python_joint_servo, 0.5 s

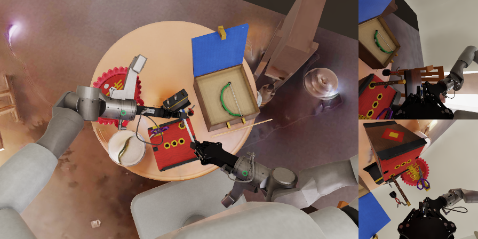R joints 13 63 -90 -119 -112 33 20, 263 -65 267, 73 58 -36, -29 74 61, 6. L joints -63 28 96 -68 -98 46 -45, 346 -61 301, -35 -87 -35, -35 -22 91, 5. Camera 141 28 1176, 22 -8 -97, -35 -94 0
right.servo_j([0.227, 1.102, -1.563, -2.084, -1.961, 0.584, 0.352])
right.gripper.move(0.006)
left.servo_j([-1.093, 0.490, 1.677, -1.194, -1.712, 0.807, -0.791])
left.gripper.move(0.005)

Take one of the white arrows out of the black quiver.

right.servo_j([0.228, 1.100, -1.563, -2.079, -1.955, 0.584, 0.348])
right.gripper.move(0.021)
left.servo_j([-1.095, 0.490, 1.677, -1.190, -1.710, 0.808, -0.795])
left.gripper.move(0.000)
